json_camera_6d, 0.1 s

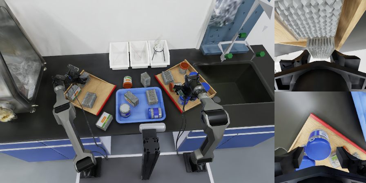R 306 27 1069, 8 38 92, -89 -39 24, 73. L -403 -105 1212, 36 -20 91, -88 -41 26, 45. Camera 1032, -1 -55 -83
{"right": {"position": [0.306, 0.027, 1.069], "rotation": [-0.452, 0.837, -0.309, -0.888, -0.390, 0.245], "gripper": 0.073}, "left": {"position": [-0.403, -0.105, 1.212], "rotation": [-0.319, 0.892, 0.321, -0.876, -0.407, 0.261], "gripper": 0.045}}

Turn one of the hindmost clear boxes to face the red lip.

{"right": {"position": [0.271, 0.016, 1.047], "rotation": [-0.452, 0.843, -0.291, -0.892, -0.428, 0.147], "gripper": 0.072}, "left": {"position": [-0.395, -0.118, 1.193], "rotation": [-0.285, 0.901, 0.327, -0.883, -0.379, 0.275], "gripper": 0.028}}
